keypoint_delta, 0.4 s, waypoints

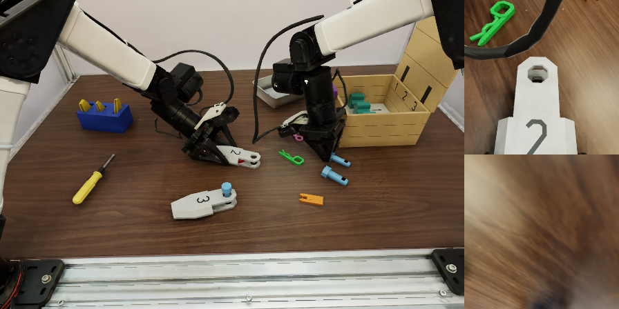R 200 437 492, 26 95 -17, 57 -1 82, 20. L -25 439 502, 76 59 -29, -36 1 -93, 49. Camera 454, -2 66 75, 100 3 0

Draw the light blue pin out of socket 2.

R501500500491500486509500512 L500500500494500485505500513
